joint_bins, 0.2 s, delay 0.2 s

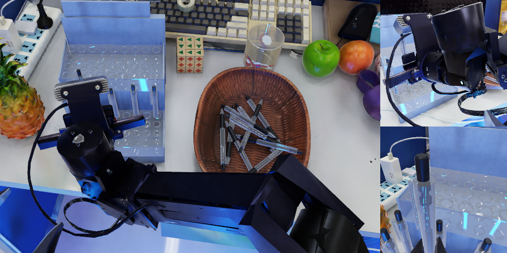R joints 57 130 87 30 42 8, 433 136 141, 95 24 -21, 25 -97 1, 9. L joints -19 3 1 2 15 2, 216 185 185, 83 -55 -2, -55 -83 -1, 88. Camera -3 -1 724, 55 -5 -83, -4 -100 4

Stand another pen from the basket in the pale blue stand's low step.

128 130 128 130 128 128 0 128 128 128 128 128 128 255
